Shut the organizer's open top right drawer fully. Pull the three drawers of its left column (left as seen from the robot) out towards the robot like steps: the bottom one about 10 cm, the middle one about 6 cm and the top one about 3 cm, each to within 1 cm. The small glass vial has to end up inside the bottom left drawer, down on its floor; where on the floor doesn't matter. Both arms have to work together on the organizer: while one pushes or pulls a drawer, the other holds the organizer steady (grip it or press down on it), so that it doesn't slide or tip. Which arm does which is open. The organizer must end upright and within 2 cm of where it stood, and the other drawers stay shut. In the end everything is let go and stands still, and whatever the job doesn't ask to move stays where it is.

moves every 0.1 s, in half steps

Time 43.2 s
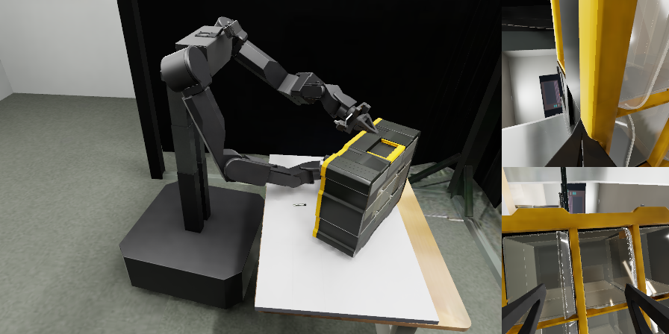C535 R600690527595477478478403505084e489676508 L609644514573534440474594521000e557639617

R515492488 L487562506509502510500
R517498485 L485564506511502509500
R515500486 L488564508511502509500
R517500485 L488564508511500509500
R515498486 L488562508511500509500
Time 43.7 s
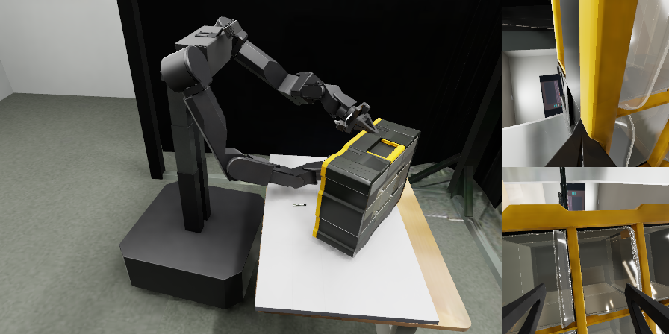C535 R602690525595477478478403505084e491674508 L609644514573534440474594521000e557639617

R513500488 L487562506511502509500
R511498489 L485562506511502509500
R511500489 L488562508511500509500
R513498488 L488560508511502509500
R513498488 L485560506511502509500
